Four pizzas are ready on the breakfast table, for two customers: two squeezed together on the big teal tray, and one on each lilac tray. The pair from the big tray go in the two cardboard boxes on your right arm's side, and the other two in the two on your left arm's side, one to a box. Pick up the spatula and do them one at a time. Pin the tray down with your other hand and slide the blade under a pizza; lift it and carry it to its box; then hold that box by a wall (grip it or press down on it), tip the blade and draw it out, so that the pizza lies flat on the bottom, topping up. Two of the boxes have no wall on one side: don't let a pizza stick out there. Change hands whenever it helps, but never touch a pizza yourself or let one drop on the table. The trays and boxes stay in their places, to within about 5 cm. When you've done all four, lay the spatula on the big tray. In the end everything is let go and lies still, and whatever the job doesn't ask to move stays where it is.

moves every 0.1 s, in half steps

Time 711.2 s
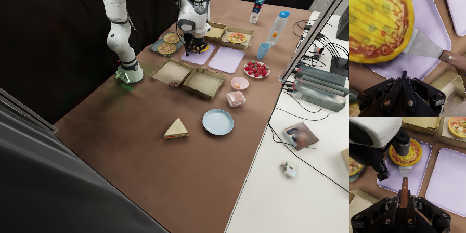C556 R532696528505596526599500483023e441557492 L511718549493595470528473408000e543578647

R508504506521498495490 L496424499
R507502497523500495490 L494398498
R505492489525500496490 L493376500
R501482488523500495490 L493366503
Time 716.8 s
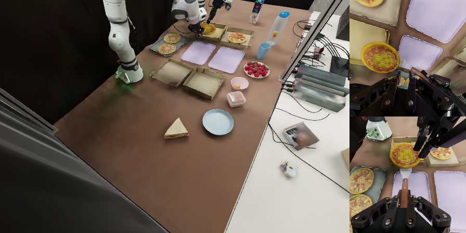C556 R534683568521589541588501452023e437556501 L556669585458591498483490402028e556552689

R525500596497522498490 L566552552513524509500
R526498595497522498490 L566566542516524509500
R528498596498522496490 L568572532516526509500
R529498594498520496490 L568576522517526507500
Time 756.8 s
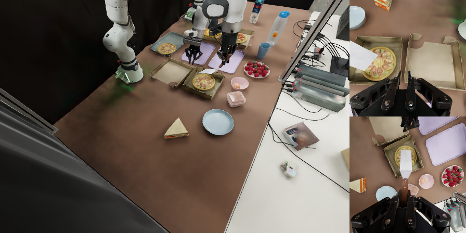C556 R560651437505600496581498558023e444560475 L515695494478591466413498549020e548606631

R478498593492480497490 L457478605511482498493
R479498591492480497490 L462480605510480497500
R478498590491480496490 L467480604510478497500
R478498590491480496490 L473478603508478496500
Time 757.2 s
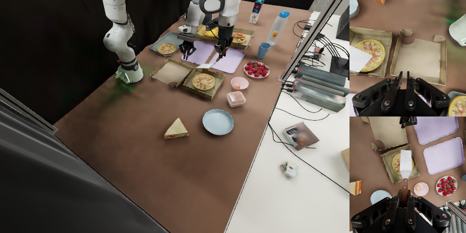C556 R558651452506600496576498565023e440557479 L505694507478592469410494543016e545594636

R479498588491480496490 L476476603507478497495
R479498588491480496490 L478476603507478497495
R479498588491480496490 L480476604507478497494
R480498587491480496490 L481476602507476497500
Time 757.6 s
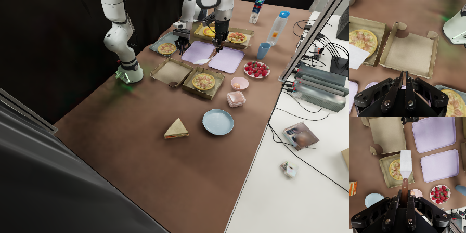C556 R556651467507600497569498572023e436555483 L497693521480594471407491536011e543584642

R482498588491482496490 L481478602506476499500
R482496588492482494490 L484478602506476499500
R483496586492482494490 L486480603506476499495
R483496586492484494490 L488480602504476501495
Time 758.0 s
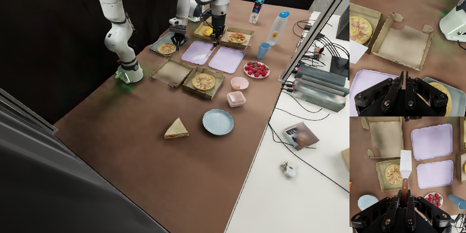C556 R554651482507600497562498579023e433554486 L491693534481594473405489528007e539576649

R482496588492484494490 L490480601503476500494
R483498589492484494490 L490480601504476501500
R485498590492484494490 L491480602504476501500
R486498588492484494490 L492480600503476502500
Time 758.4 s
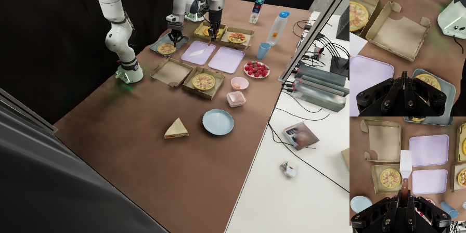C556 R552651497507600498554498584023e431553489 L485693549483595475403488520003e537570656

R486496588493484493490 L494480601503476502500
R487496587493486493490 L497482601502476504500
R486496586491486491490 L500482603502476504490
R486496586491486491490 L501482602502476504497
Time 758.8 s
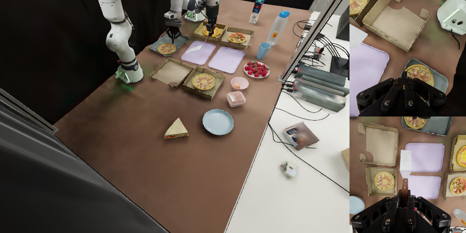C556 R550651510508600499548497588023e430553491 L482693561483595475402486514003e536565662

R487496587491484491490 L503482603502476504497
R487496587493484493490 L504482601504476505500
R487496587493484493490 L504482601504474505500
R490496586493486493490 L507484601503474507500
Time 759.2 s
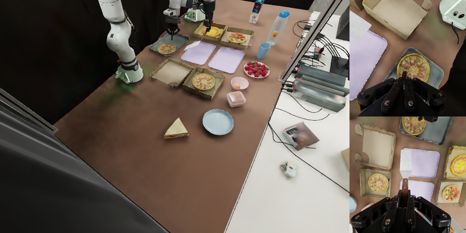C556 R547651524509600499540497592023e430553494 L479694576483596477401484506000e535561670

R493496589493486493490 L507484601503474507500
R495496590493486493490 L510486600501476506500
R498498592493484493490 L511488601501476506500
R503498596496484492490 L514488601501476508500
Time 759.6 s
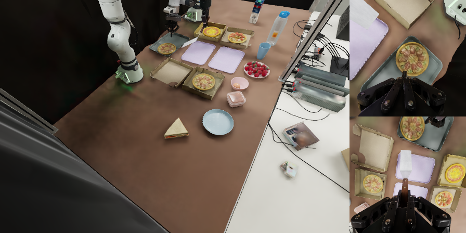C556 R543650539510600499531498595023e429553496 L478696593483596478402482496000e535557678

R506500598496484492490 L517488600501474508500
R511502599496484495490 L517488600501474508500
R511504601496484495490 L517488600500474507500
R511504601496486495490 L517490600501476508500
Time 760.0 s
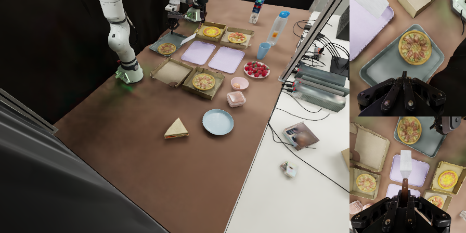C556 R541650554511599500522498597023e431554499 L479698607482596478403479487000e536554684

R508504602498486496490 L518494599501476508500
R508502602498486496490 L519496597501476508500
R506502602498484496490 L519508587500476507500
R506502602495484497490 L518516579499476509500
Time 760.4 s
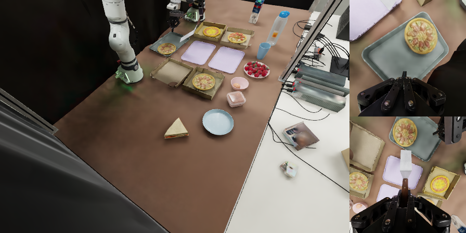C556 R539650566512599501515497599023e434555501 L480701620481596479405477479000e536553689

R505506604497484498490 L514526556500478507500
R503510603498486496490 L511530540498482506500
R503522593498488496490 L506526519498486503500
R503532578498490496490 L502522504498488503500
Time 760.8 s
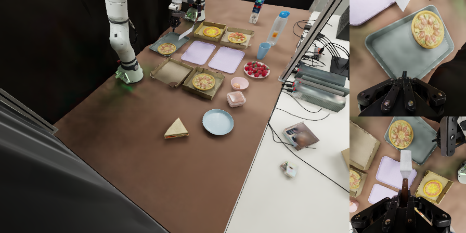C556 R536652582512599501506498600023e439558505 L481706629480595478407474472000e534553690

R504530560498494496490 L501516496499492502500
R507534545 L504508488499494502500
R511532533501498496490 L506502485499492502500
R512530528 L504498483499492502500
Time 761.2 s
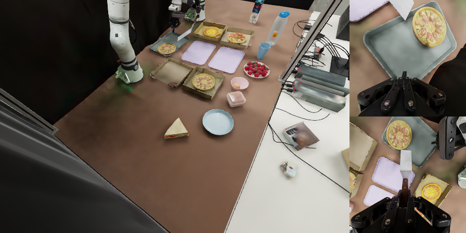C556 R534657586511599500503499600023e442560507 L481708630480596478407475472000e532554688

R511528525502498494490 L503496482499492502500
R511524523500498493490 L503496482499492502500
R509518521500500493490 L500496486499494502500
R507516517500500493490 L497498490
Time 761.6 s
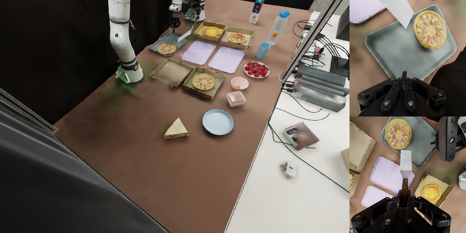C556 R534660588511599501502499600023e444561507 L482707628481595477408474470000e532554688

R506518516500500493490 L495500497
R507520515500500493490 L496500499
R505522513500500493490
R508518513500500493490
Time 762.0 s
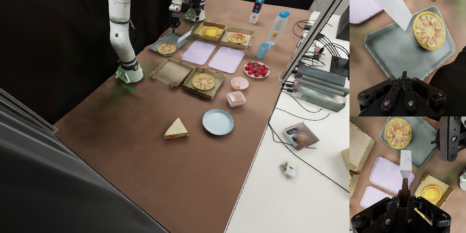C556 R534661588511599500502499600023e444562508 L481707628480595477408474470000e532554688

R508512513500500493490
R508508513500502493490
R508504513502502494490
R508504513502500494490
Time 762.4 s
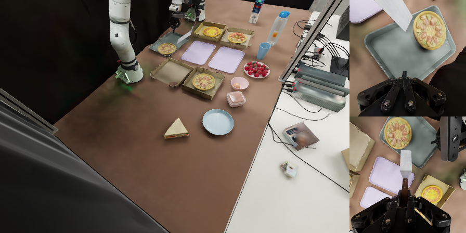C556 R534662588511599500502499600023e445562508 L481707628480595477408474469000e532554688

R508504513500500493490
R507504510502500494490
R504504508
R503504502
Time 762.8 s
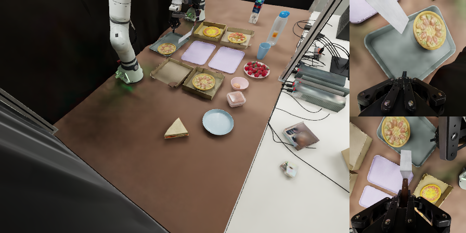C556 R535663590513599501502499600023e445562508 L481707628480595477408474469000e532554688

R502500497
R503500495
hold
hold
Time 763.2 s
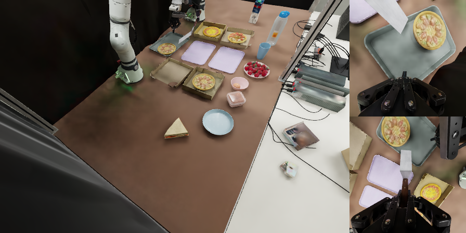C556 R535663589514599501503498600023e445562507 L481707628480595477408474469000e532554688

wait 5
R498500499 L502504501
R498502499 L502510501
R496508499 L504524505
R496512499 L505536506
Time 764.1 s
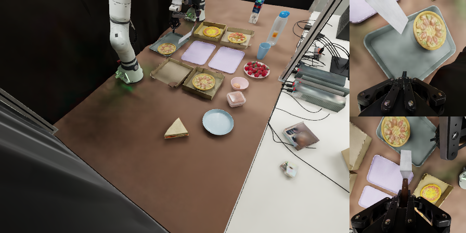C556 R535663589513599501502498600023e445562507 L481708628480595476409474469000e531554688

R494518498 L507546507500502500500
R495522497 L506550509
R493524495 L501546508
R495524497 L497538508
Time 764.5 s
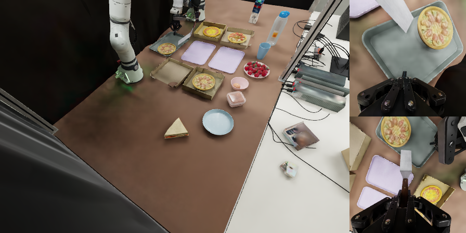C556 R534666589513599501501498600023e445562507 L483714629481595476409474469000e527558681

R496526495 L494528505
R496526495 L490520503
R494524491 L492514501
R492522487500504497490 L493512503
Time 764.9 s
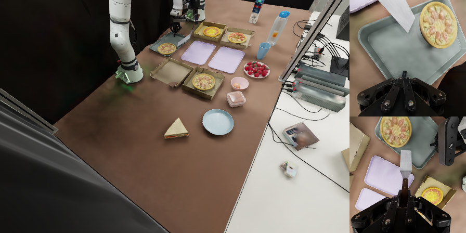C556 R532670589513599502501498600023e445562507 L483717629481595476409474469000e524560678

R490516480499504494490 L495510504
R485512472499504492490 L494510505
R480506463497504493490 L494508505
R475500453497504493490 L494508505
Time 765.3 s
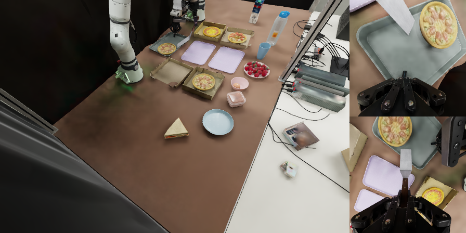C556 R532673588515599503501497600023e445562507 L483718628481595476409474469000e524560677

R470506452496504499490 L495508507
R470512456497502505490 L495508507
R470522469498502513490 L495508507
R472528485499502519490 L495508507
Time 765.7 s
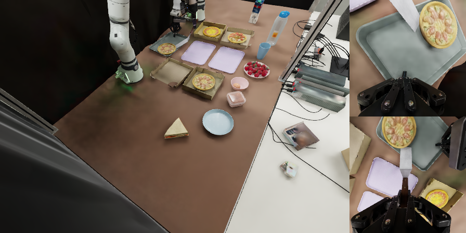C556 R529675584515599501502499600023e443560506 L483718628481595476409473469000e524560677

R476522493500502517490 L495508507
R478524504500500520490 L497508508
R479526509502500521490 L498508506
R479528512502500521490 L498508506
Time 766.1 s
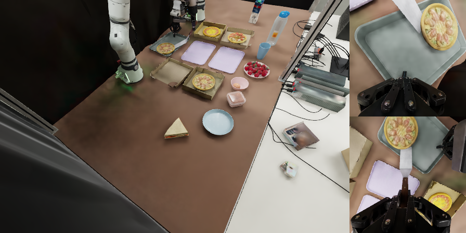C556 R527678582510599500503500600023e444561506 L482718628480595476408473470000e524560676

R482526514502500521490 L498508506
R484522516503498520490 L498508506
R483520517503498520490 L498506506
R483520517503498520490 L498506506
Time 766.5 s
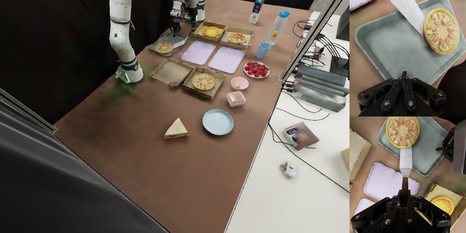C556 R525682583505600500503499600023e447563506 L482718628480595476408473470000e524560676

R485514514503500517490 L498508506
R486510512501500516490 L498508506
R487506511502500514490 L498508506
R487504511501500513490 L498508506
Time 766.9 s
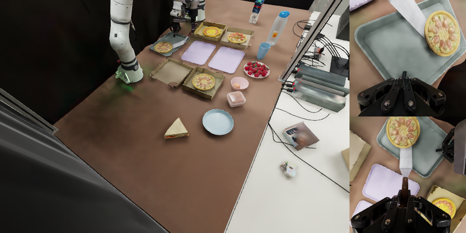C556 R525683584502600500504500600023e449564507 L482718628480595476408473470000e524560676

R487502511502498511490 L498508506
R487500511502498511490 L498508506
R489500509503498510490 L498508506
R489500509503500510490 L498506506
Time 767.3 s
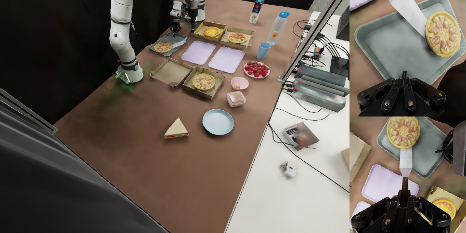C556 R524684584500600501503499600023e449565507 L482718628480595476408473470000e524560676

R493500507501500508490 L498506506
R497498505 L498508506
R499498504 L498506506
L498508506
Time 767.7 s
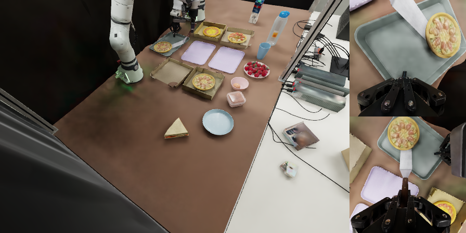C556 R523684585497600501503499600023e450565507 L482718628480595476408473470000e524561676

L498508506
L498508506
L498508506
L498506506
R496502499 L498506506
R493506500500500503490 L498506506
R481516499500500507490 L498508506
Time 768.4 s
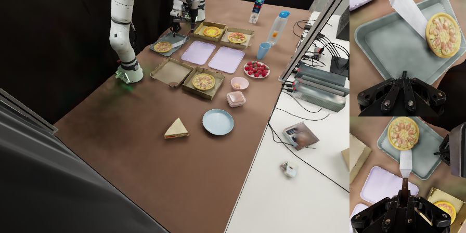C556 R523684585496600501503499600023e451565507 L482718628480595476408473470000e524561676

R470528498501500513490 L500508507
R455538495500500517490 L500508507
R445544495500500520490 L500508507
R437544492499498522490 L500508507
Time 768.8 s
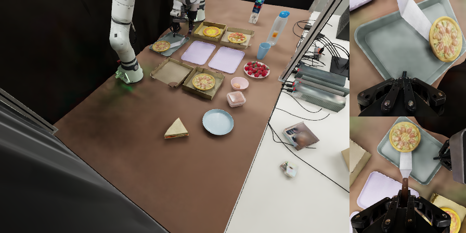C556 R518688585488599502504499600023e452567507 L482718628480595476408473470000e524561676

R431540490500498520490 L500508507
R428534488500500517490 L500508507
R424530485500500514490 L500506507
R426524484498500513490 L500508507
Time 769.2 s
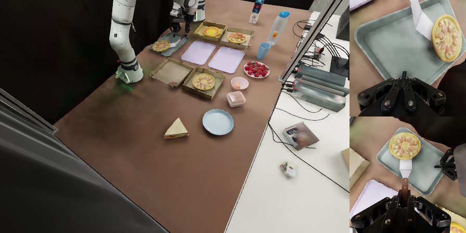C556 R508693586478598502503499600023e453568507 L482718628480595476408473470000e524561676

R430520482499500512490 L500508507
R444514482499500509490 L500502507
R458510480500500507490 L500494507
R478506479500500507490 L500474507
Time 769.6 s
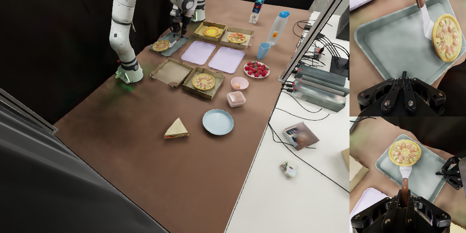C556 R501695586473596502503499600023e453567507 L482718628480595476408473470000e524561676

R491504479499500509490 L501454508
R504504481500500514490 L505424511
R513506485499500519490 L509396511
R521502491501500523490 L515370513
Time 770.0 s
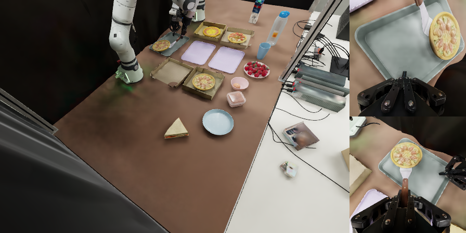C556 R500695584467594501503500600023e455569506 L481714629480595478408474471000e528557681

R527498497501500526490 L525358520
R528480498502502521490 L532356530
R530462499502502518490 L538362537
R527444500501502513490 L537376538
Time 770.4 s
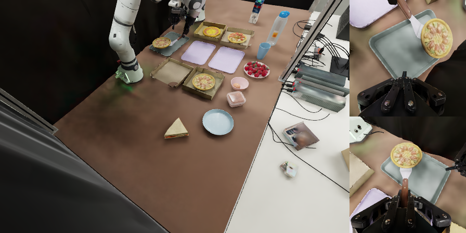C556 R504692584457590502503499600023e460573506 L482698630481596478408475471000e540551699

R523432499500500510490 L535392537
R516442499500500507490 L530420531
R510458497 L524444525
R503472495 L519462521
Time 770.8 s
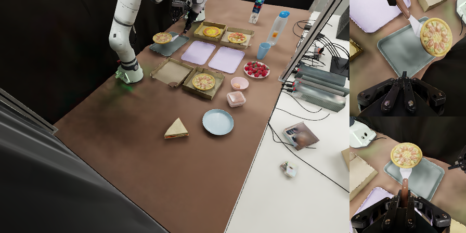C556 R507684584455589502503499600023e461574506 L484688632481595477408474472000e549549712

R499486494 L516474519
R497492493 L513478516
R496496492 L511478515
R496496492 L511478515
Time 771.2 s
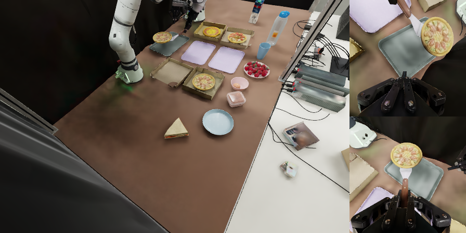C556 R507683584454589502503499600023e461574506 L485688633481595477408475471000e550549714

R496496492 L511478515
R497496493 L509474511
R497496493 L504472505
R498496496 L498472499495500504500
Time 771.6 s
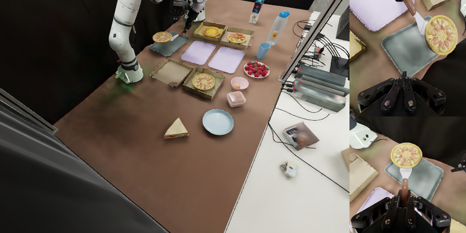C556 R507683584454589502503499600023e461574506 L486688635482596478408476469000e552549716

R498498496 L495478497
L495488497
L495496497
L497502498
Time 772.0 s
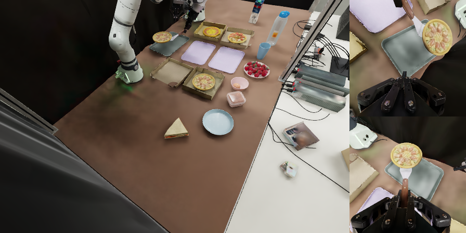C556 R507682584454589502503499600023e461574506 L486684635480595476408473470000e554550720

L497504498
L497506498
L497506498
L497506498
L497506498
L497506498
L497506498
L497504498
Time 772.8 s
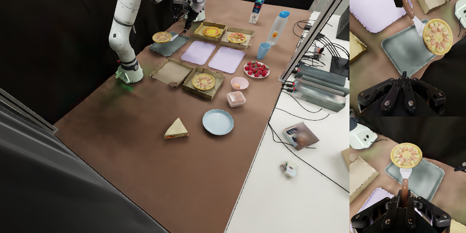C556 R507682583454589502503499600023e460573506 L486685635480595476408474470000e554550720

L495504497
L495502497
L493500495
L493498495
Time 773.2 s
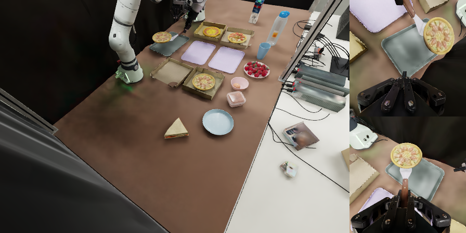C556 R507682583454589502503499600023e460573505 L486685635481595477408474470000e554550719

L495498497
hold
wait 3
R501502498500502500490
R500502493500504500490
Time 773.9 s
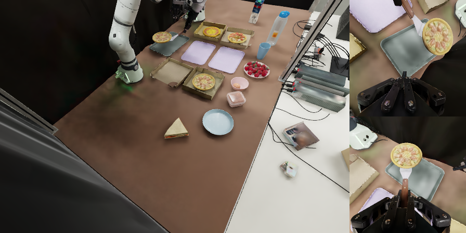C556 R507682583454589502503499600023e460573505 L486685634480595476408474470000e553550719

R495502479500508500490
R491500464500512500490
R483498444500516500490
R478496428498520499490
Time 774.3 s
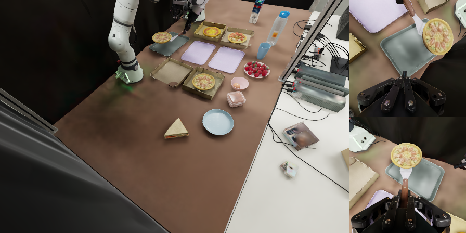C556 R506683579453588506510499599023e458571503 L485685634480595476408474470000e553550719

R470496415498524499490
R466494407497526498490
R462494402498528496490 L499502494500502500500
R462494399498528496490 L495502489
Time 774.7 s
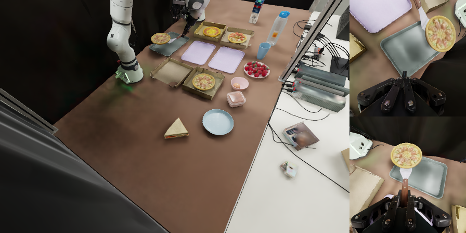C556 R503683568453588512524500597023e451564498 L485685634480595476408474470000e553550719

R462494399499526494490 L485502470501508498514
R464494398501524496490 L473502451502514497500
R466494400501524496490 L459504429502518494506
R470494400501524496490 L450508415503520492494
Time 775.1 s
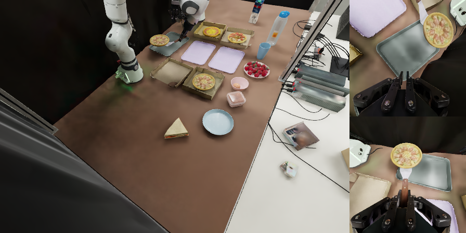C556 R497683552456588520542501591023e439556494 L482684629479595476406474477011e550549713

R474492403501524496490 L446512407504522491500
R475492404501524496490 L449514402505524489500
R477490405501522496490 L454516399504524488507
R477490405501522496490 L456512397504524488507
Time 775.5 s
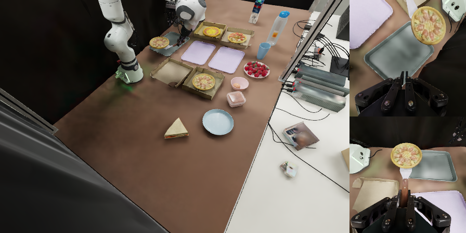C556 R494683537459588526556501583023e429552493 L473685617479595479404476488012e542550700

R480490404502522494490 L458510397502524487510
R481490406502522494490 L461508396502524487500
R483490407502522494490 L464508396502524487506
R485490408501522496490 L465508394502524487500
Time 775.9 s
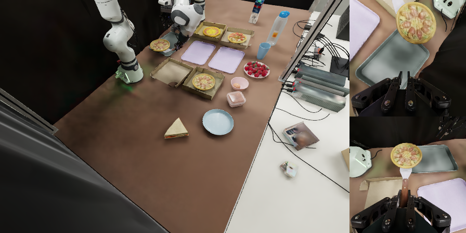C556 R491683524463588531566501575023e422550493 L466686606480596481402479497019e536552690

R487490407501522496490 L468508394499524487505
R489490409501522496490 L469506392499524487500
R491488410502522494490 L472506391499524487505
R492488408502522494490 L473506390499524487500
